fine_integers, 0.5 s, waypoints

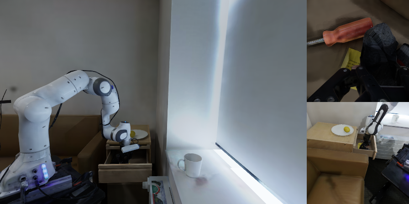R 564 19 76, -1 0 -100, -95 32 1, 42. Camera -200 -848 732, 79 60 -13, 61 -79 2
56420,1922,7566,18283,-25450,-139,4197

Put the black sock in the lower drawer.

56574,1998,7550,18281,-25462,-85,7613
